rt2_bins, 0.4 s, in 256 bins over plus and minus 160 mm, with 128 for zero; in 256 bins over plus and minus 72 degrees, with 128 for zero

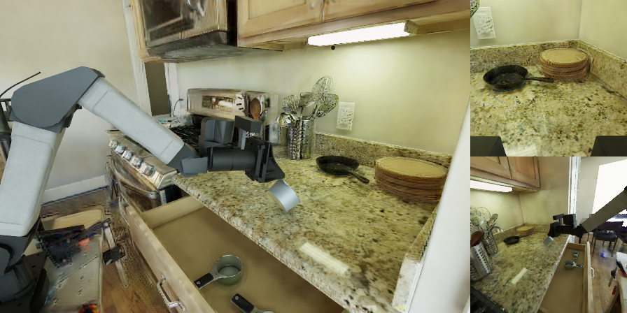R 583 -66 115, 98 -11 -15, -11 -99 0, 24. Camera 222 -498 361, 45 83 -33, 87 -48 -3

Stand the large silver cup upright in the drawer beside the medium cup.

0 125 129 125 126 107 128 189
